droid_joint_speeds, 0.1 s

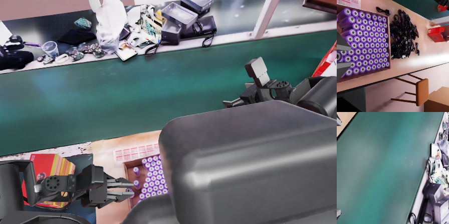R joints 2 -46 5 -127 -48 61 0, 433 -227 153, 61 36 -71, 51 -86 -1, 107. L joints 38 107 -19 -130 31 -17 -16, 174 168 156, -3 -79 -62, -100 4 0, 18. Camera 16 78 852, 48 -9 -87, -18 -98 0

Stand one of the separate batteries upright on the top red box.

[0.00, 0.00, 0.00, 0.00, 0.00, 0.00, 0.00, 0.00, -0.15, 0.11, -0.10, 0.41, 0.41, -0.34, -0.53, 0.90]
